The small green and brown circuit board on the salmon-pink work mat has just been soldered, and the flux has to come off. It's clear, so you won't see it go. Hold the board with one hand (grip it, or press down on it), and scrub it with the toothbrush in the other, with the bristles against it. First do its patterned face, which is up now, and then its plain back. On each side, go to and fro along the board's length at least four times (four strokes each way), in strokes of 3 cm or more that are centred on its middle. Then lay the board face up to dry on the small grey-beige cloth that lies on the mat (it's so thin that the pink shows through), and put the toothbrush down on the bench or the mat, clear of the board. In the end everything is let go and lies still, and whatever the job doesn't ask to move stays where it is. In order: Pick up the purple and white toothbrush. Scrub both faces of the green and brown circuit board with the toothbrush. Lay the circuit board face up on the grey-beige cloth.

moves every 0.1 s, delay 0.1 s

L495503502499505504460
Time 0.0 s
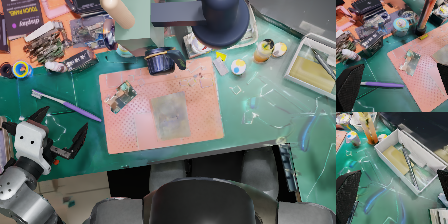C583 R566679258463557573591507541083e569671191 L432679258531559574593498463082e433674193

L490506503497510508460
L488507503496511509469
L487508504496512510488
L486508504497512510500e489478496
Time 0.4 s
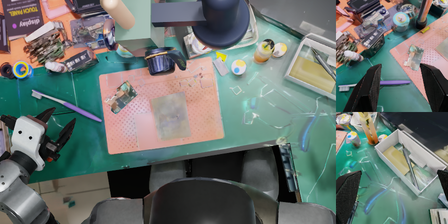C583 R566679258463557573591507541083e569671191 L429680259534564569588502453041e431672193

L487508503497512510500e489476496
L489507504498512509500
L488505506499513509500
L487505505498512510500
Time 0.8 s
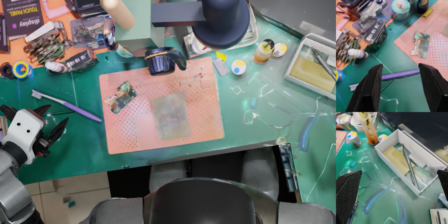C583 R566679258463557573591507541083e569671191 L425684260537572559579510439040e427664193

L486507503497512510500e490480506
L485507504497513511500e490478507
L487505505498512509500
L488504506499512509500
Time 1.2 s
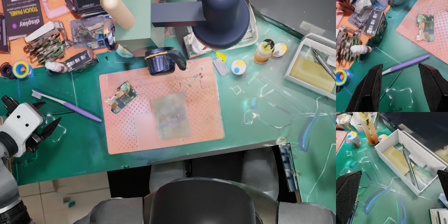C583 R566679258463557573591507541083e569671191 L420687260535579550569515429040e424659196

L487505505498512510500
L486505504498512510500e493483512
L485506504498512510500e494481513
L486505505498513510500
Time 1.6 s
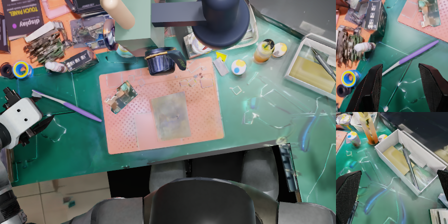C583 R566679258463557573591507541083e569671191 L416690261533585542556518419040e421655201

L489503507499512508500
L487505506498512509500
L485507504497512510500
L486507503497511509500e498485518
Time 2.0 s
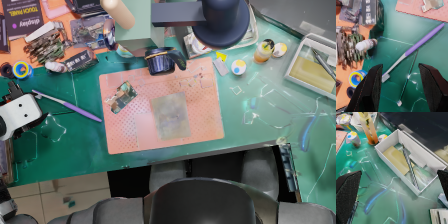C583 R566679258463557573591507541083e569671191 L413692264530589534540521411040e419651206

L487508502497512509500e499484519
L487507504498513509500
L489506506499511508500
L487509503497511509500
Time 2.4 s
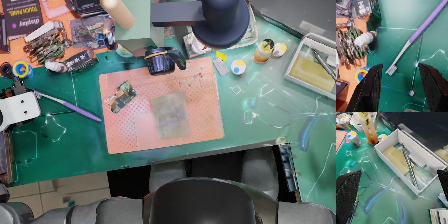C583 R566679258463557573591507541083e569671191 L408695265524593527523521405040e419647214

L485512499495512510500
L486511499495511510500
L485515494492511511500
L486513497493512512500
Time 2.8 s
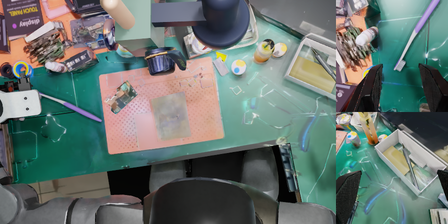C583 R566679258463557573591507541083e569671191 L405698267518596521507520402040e419650220

L487511499495512511500
L487511497495511510500
L489510498495510509500
L491509499496509509500
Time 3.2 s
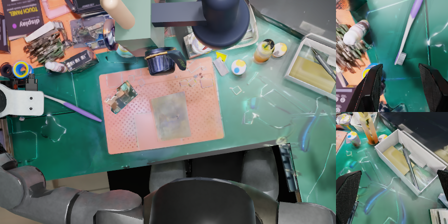C583 R566679258463557573591507541083e569671191 L402702268510598514491515402040e421653227

L492508498496508508500
L494507500497508507500
L496506502498507506500
L495506500498507506500
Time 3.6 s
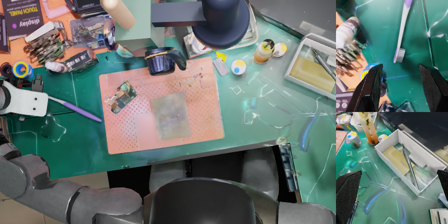C583 R566679258463557573591507541083e569671191 L400706268503600509481510402040e422654231

L496504501499506505500
L497504503499506504500
L497503502499505504500
L497502501500504504500e500496501
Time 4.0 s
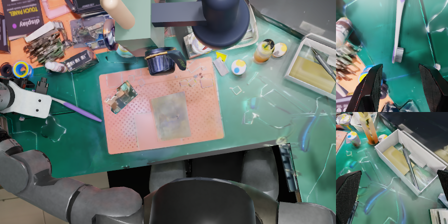C583 R566679258463557573591507541083e569671191 L399709268498600507473506404040e422654232

L497501500500503504500
L500501504501504503500
L500501506501504502500
L498501504500504503500
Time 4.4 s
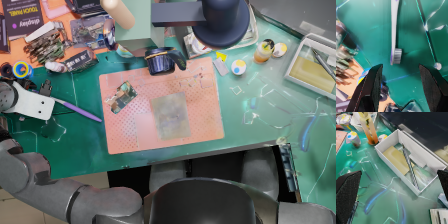C583 R566679258463557573591507541083e569671191 L399710268494600506468504405040e422654232

L498501503500503503500
L497501501499503503500
L498501503500504503500
L498501504500504503500
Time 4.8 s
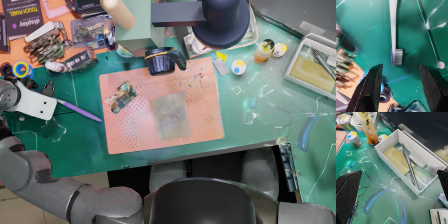C583 R566679258463557573591507541083e569671191 L399711269492600505463502407040e423655233

L497502502500504504500
L498501503500504504500
L498499503500503503500
L498497504
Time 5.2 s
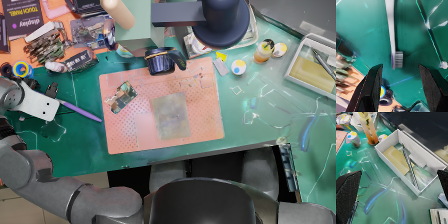C583 R566679258463557573591507541083e569671191 L398713268489599504460499408040e423655234

L498496503
L499497503
L499497502
L499496503
L499497502
L499497502
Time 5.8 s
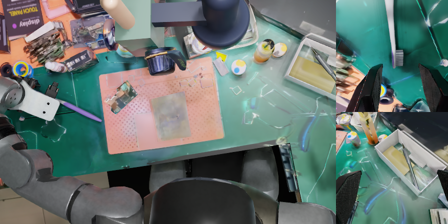C583 R566679258463557573591507541083e569671191 L398713268488599504459498409040e423655234

hold
hold
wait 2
L500501501501499500489
L499503501501499500489
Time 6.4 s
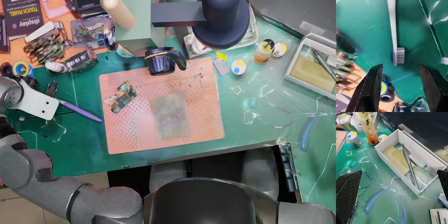C583 R566679258463557573591507541083e569671191 L398712269488599504459499409035e423655234

L499504501501499500493
L499505500
L499507498
L499507499
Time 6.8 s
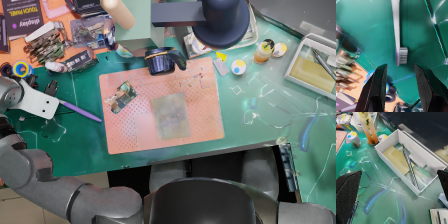C583 R566679258463557573591507541083e569671191 L398713270488599506460501408029e423655234

L499506499
L499506498498500501500
L499507497
L499506499
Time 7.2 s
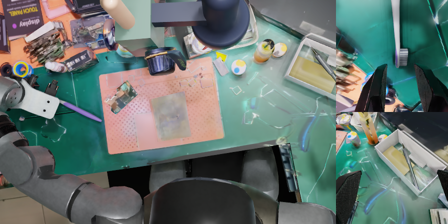C583 R566679258463557573591507541083e569671191 L397715270488599506460501408029e424655235

L499506499499500502500
L499506498e500503499
L500506500
L501504503
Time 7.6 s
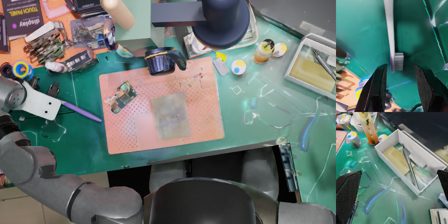C583 R566679258463557573591507541083e569671191 L397717269486599505461499408029e424656235

L500506499
L499505497
L500506498
L500506499
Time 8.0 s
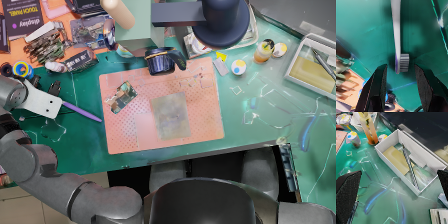C583 R566679258463557573591507541083e569671191 L397717270487599506461500408029e424657236

L500506499
L499506498
L499506498
L500506498
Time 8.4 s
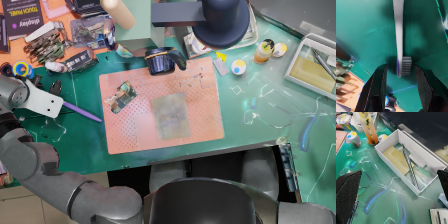C583 R566679258463557573591507541083e569671191 L397719270487599507461501408029e425657237

L500506497
L500507497
L500500500500500500500
L500500500
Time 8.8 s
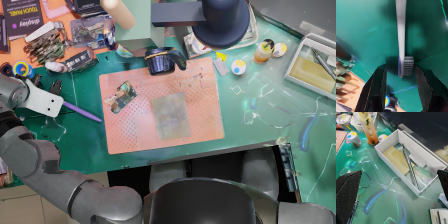C583 R566679258463557573591507541083e569671191 L397719271486599507461501408029e425657238

hold
hold
hold
hold
